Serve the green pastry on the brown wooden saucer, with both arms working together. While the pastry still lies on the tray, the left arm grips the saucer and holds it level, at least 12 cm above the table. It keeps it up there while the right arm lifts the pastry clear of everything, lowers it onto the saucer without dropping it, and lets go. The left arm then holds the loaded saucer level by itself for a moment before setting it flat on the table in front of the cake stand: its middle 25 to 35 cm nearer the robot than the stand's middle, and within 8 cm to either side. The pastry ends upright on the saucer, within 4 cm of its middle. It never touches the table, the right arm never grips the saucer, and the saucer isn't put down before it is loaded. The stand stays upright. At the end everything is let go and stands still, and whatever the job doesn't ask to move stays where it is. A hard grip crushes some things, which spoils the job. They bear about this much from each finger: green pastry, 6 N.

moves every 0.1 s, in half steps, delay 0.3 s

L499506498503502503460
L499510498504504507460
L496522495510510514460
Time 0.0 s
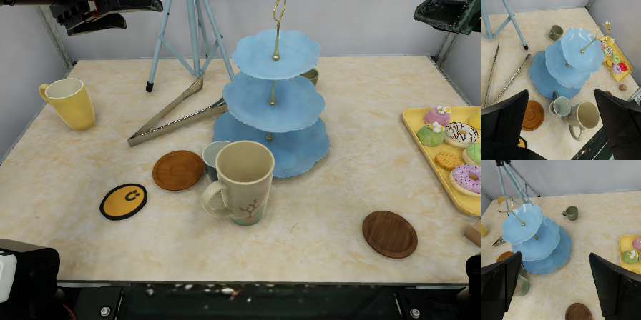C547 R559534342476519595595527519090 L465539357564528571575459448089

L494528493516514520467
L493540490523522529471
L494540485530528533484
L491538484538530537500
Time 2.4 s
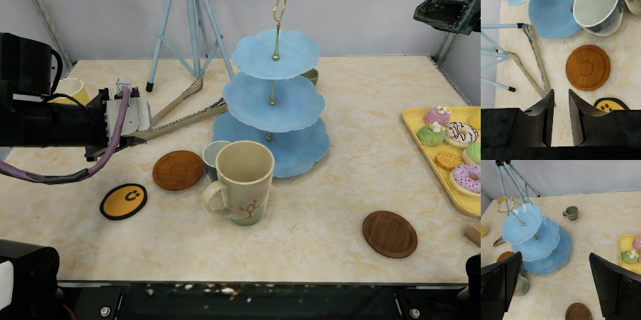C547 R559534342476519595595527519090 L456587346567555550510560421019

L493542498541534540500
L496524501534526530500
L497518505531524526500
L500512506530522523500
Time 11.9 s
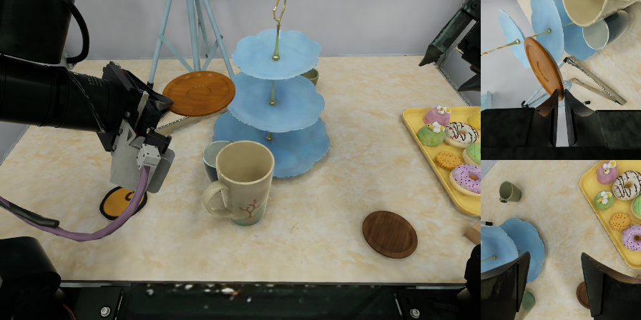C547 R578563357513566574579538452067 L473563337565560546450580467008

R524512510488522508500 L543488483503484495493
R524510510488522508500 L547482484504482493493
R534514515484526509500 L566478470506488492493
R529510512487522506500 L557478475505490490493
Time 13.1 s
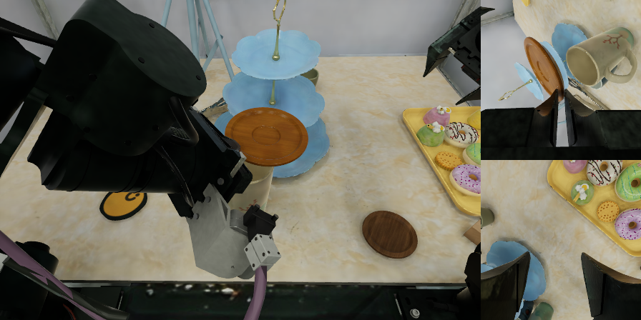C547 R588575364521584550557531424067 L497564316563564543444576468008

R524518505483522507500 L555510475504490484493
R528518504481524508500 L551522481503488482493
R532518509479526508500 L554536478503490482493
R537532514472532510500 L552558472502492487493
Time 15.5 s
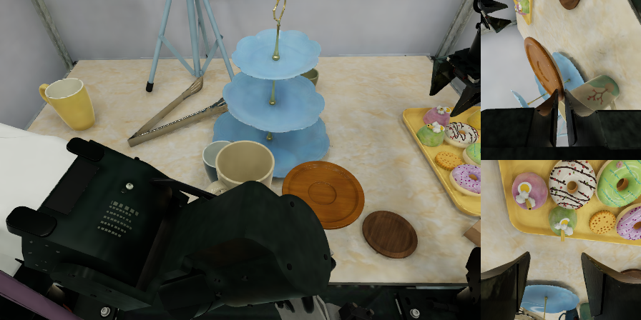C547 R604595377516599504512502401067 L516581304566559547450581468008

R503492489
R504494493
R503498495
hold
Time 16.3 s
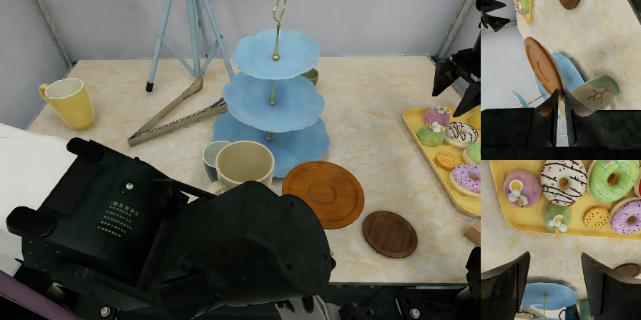C547 R604594375515599500510499401067 L516581304566559547450581468008

R502522501
R502544501
R502564499
R502576499
R504576505
R505558509
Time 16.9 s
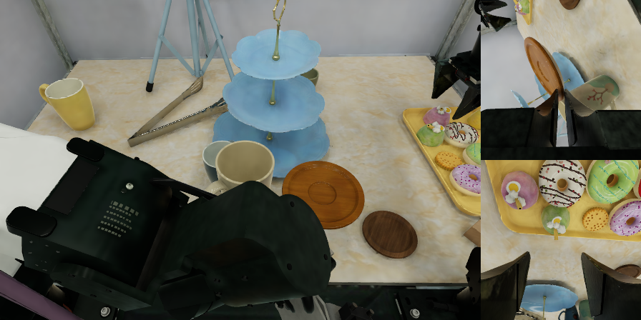C547 R604596374516599499510497401067 L516581304566559547450581468008

R505554511
R505550509
R504552505
R502546501
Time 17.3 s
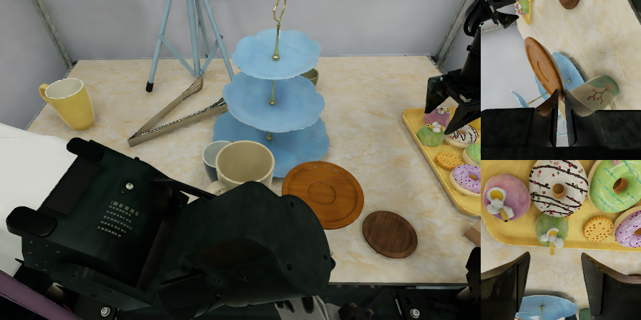C547 R603604373516599499510497401067 L516581304566559547450581468008

R502542501
R502536501
R502536499
R501534498
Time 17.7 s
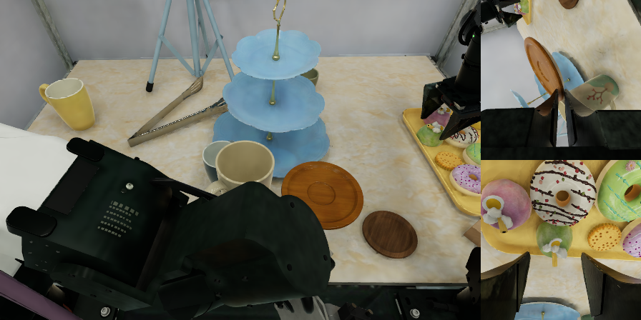C547 R604609374516599500510498401067 L515581304566559547450580468008

R501536496
R501536496
R500534494
R500530494498498501495
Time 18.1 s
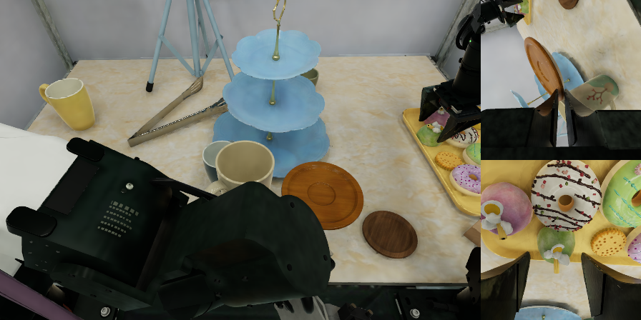C547 R604611375516599501510499401067 L515581304566559547450580468008

R501524496498498501495
R501520496498498501495
R500520494498498501495
R500520494498498501495
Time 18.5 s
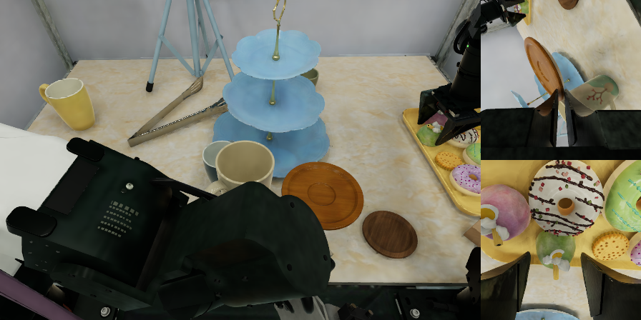C547 R604613375516599501510499401065 L515581304566559546450580468008

R498518494498498501495
R499512496498500501495
R500504500500500500495
R500500500500498500495
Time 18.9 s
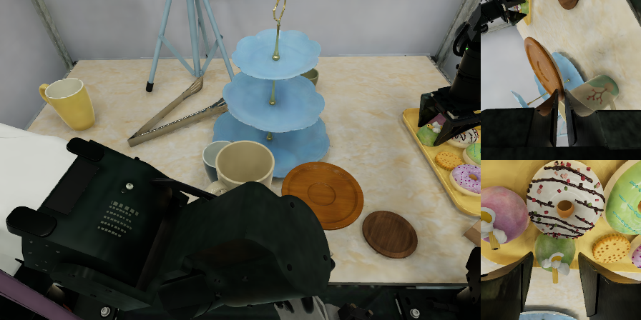C547 R604614374516599500510499400058 L515581304566559546450580468008

R499500498500498500495
R499500498498500501495
R499500498498500501495
R499498498498500501495
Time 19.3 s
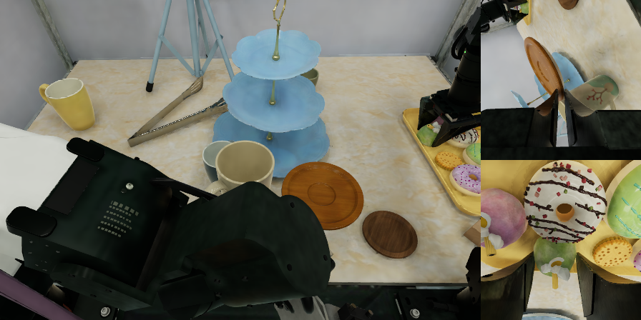C547 R604616374516599500510499401052 L515581304566559546450580468008

R500498500500500500495
hold
hold
hold
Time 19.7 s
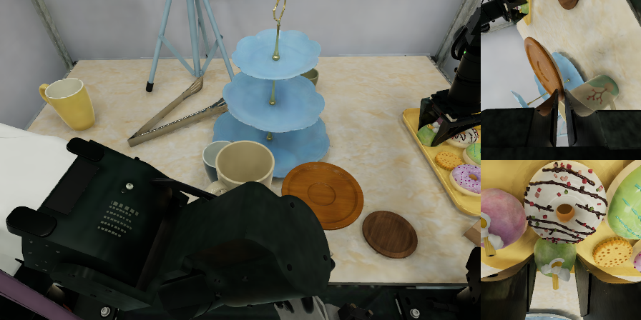C547 R604616374516599500510499401046 L515581304566559546450580468008

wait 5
R501484502
R501472502
R501444502
R501418502
R485392490502494499500
R467374472502486499500
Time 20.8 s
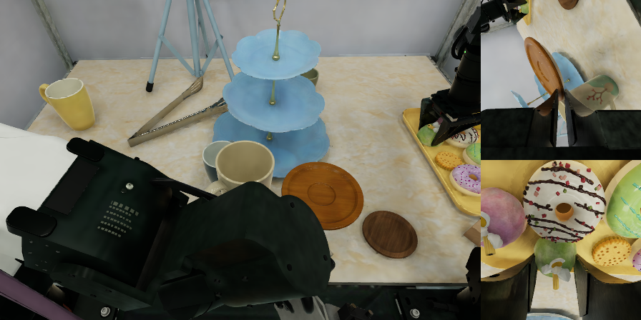C547 R604615374516599500510498401045 L515581304566559546450580468008

R444382452502478499500
R429396444504472499500
R420416440504466499500
R436450446500474500500
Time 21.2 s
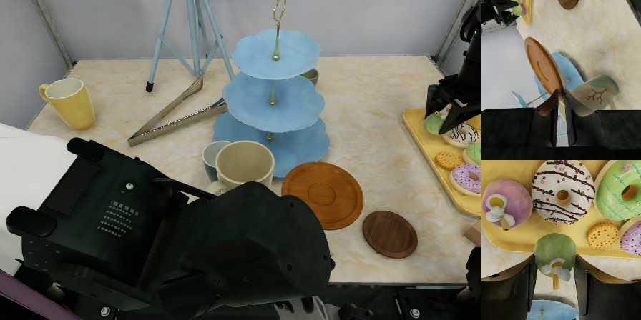C547 R603605373516599499512497401045 L515581304566559546450580468008

R439464441496474501500
R439466441498474501500
R427460436500468500500
R439458447502474499500
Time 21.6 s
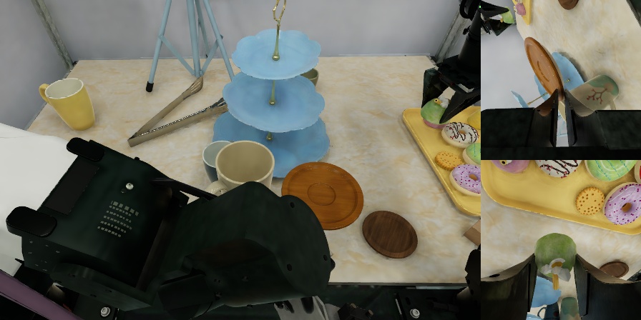C547 R594593367516599504526499403045 L515581304566559546450580468008

R441456448504474501500
R440460445500474500500
R431464435498470501500
R440466445498474501500
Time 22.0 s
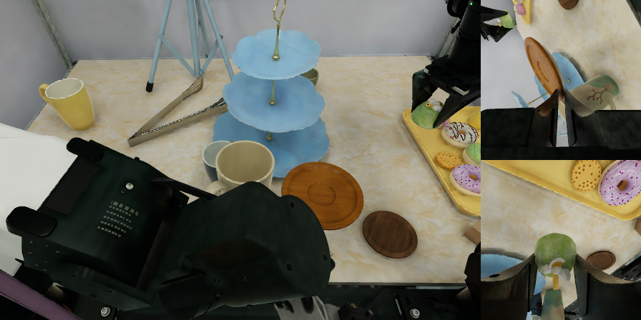C547 R584589360515599505538499408045 L515581304566559546450580468008

R443464442500476500500
R445464439500476500500
R432464432500472500500
R445468441500476500500
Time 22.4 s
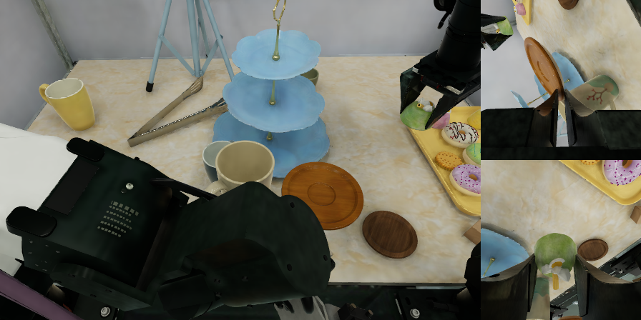C547 R575584354514599507550499414045 L515581304566559546450580468008

R447468440500478500500
R449470440498480499500
R437466433498476499500
R448468444500482500500
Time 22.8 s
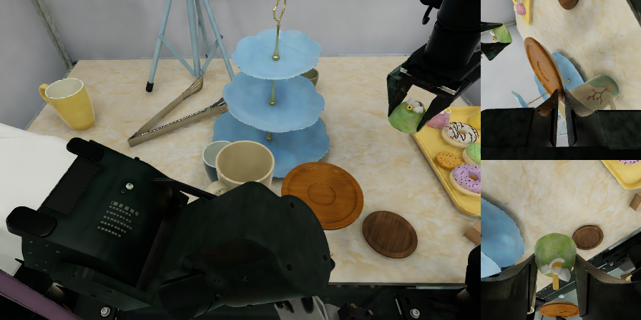C547 R566580347513599510563500422045 L515581304566559546450580468008

R451464446502484501500
R449462448504484501500
R436458444505478503500
R447464455505482503500
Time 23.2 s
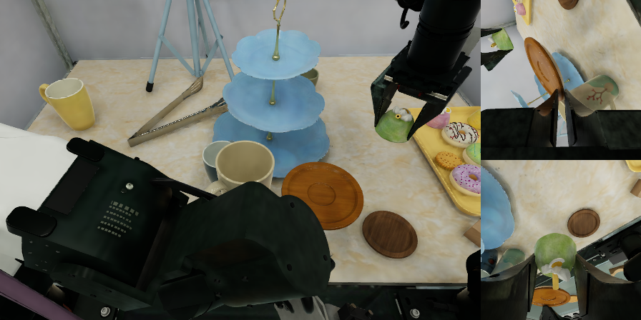C547 R557577339512599509573497432045 L515581304566559546450580468008

R451470454506494505500
R450476450506502505500
R445478447506504505500
R435480442506504507500
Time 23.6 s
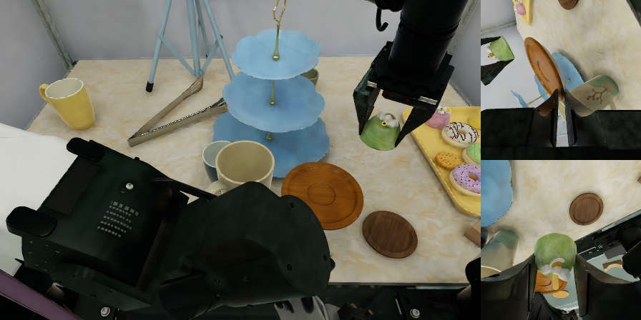C547 R548574332511599510581497442045 L515581304566559546450580468008

R439484447506510507500
R444488452506512507500
R461488468506512505500
R467490474506512505500
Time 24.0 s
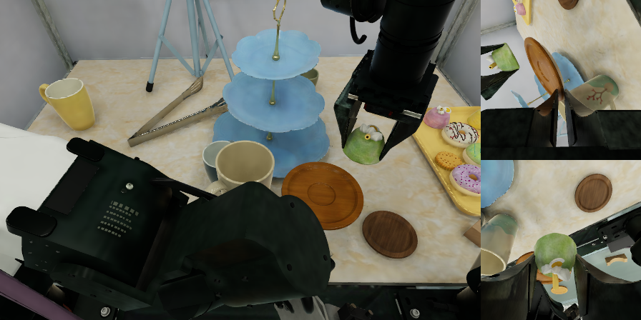C547 R539573324510599511584497445045 L515581304566559546450580468008

R473490479505512503500
R470492475505508503500
R472494477503508503500
R476496482502508501500
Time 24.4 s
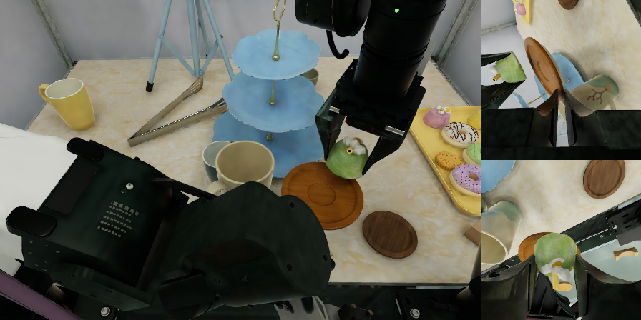C547 R533573318509599513582500443045 L515581304566559546450580468008

R482496489502506501500
R484494488
R484494488
R482492487
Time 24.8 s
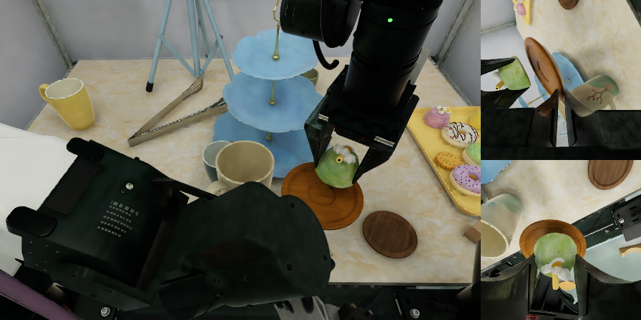C547 R529573315508599513582501442045 L515581304566559546450580468008

R482494489
R487494491
R492494494
R495492497
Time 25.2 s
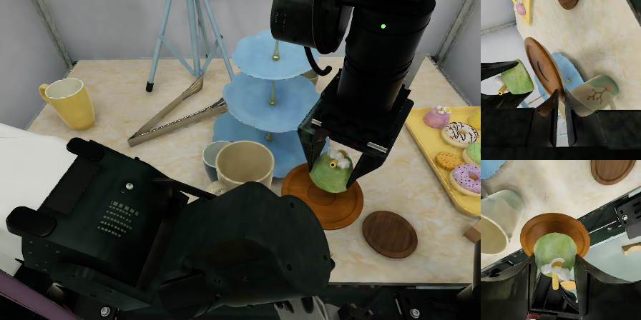C547 R527573313508599514582501442045 L515581304566559546450580468008

R497492497
R497492497
R499494496
R501496498
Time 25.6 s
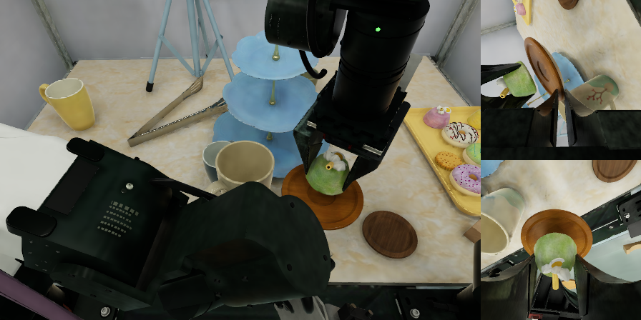C547 R526573313508599514581502442045 L515581304566559546450580468008

hold
hold
hold
hold
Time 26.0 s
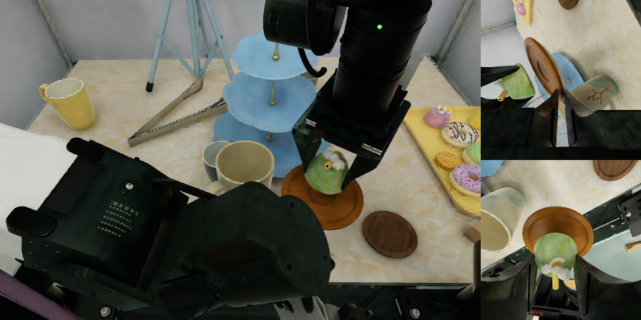C547 R525572312508599514581502441045 L515581304566559546450580468008

hold
R497510497499500498500
R496518493
R496518495
R496526495497500497500
R499530496496502495500
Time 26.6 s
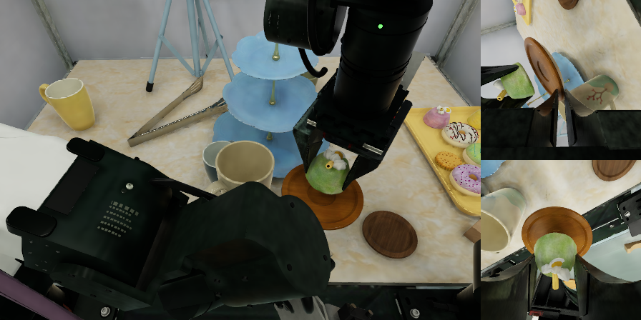C547 R525572312508599514581502441045 L515581304566559546450580468008

R496532495496502495500
R497532497
R497532497
R498532499
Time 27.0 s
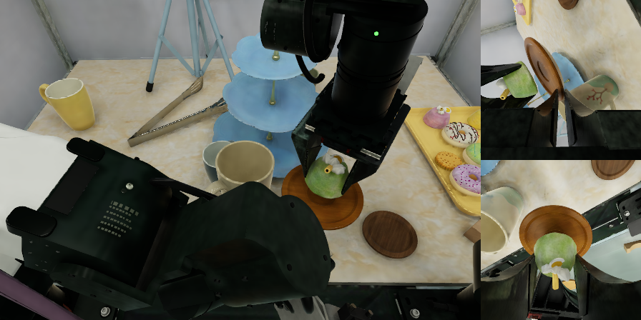C547 R525574311510599514581500441045 L515581304566559546450580468008

R496532499
R496524499
R496520499
R496514499
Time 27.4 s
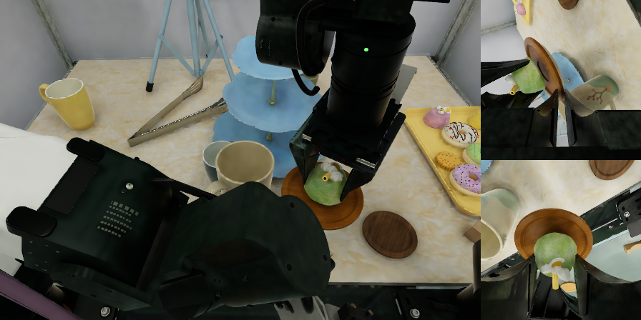C547 R525577311512598513580498441045 L515581304566559546450580468008

R498514499
R499514498
R499514498
R499510498
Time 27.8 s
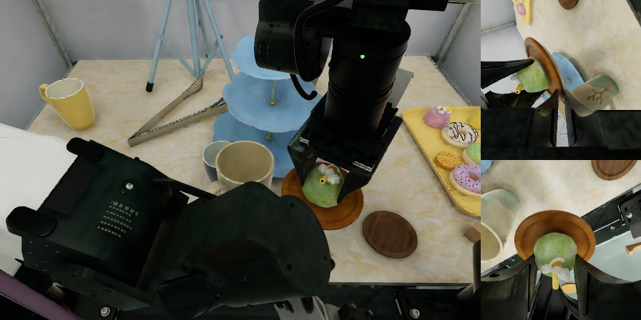C547 R525578311511599513580499440045 L515581304566559546450580468008

R499504498
R499502498
hold
L504496499
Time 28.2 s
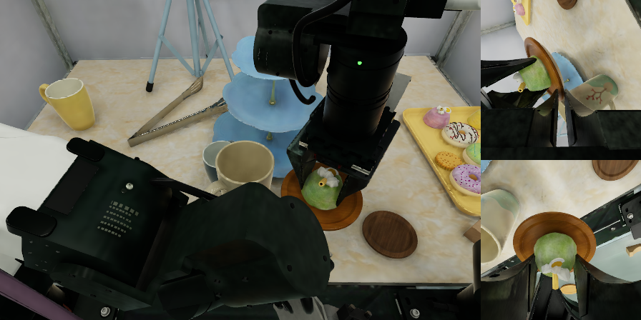C547 R525579311511598513580499440045 L515581304565560546449580468008

L504496499
L504496501
R502500499500500500518 L504496501
R500500500500500500518 L502496501
R500498500500500500514 L502496499
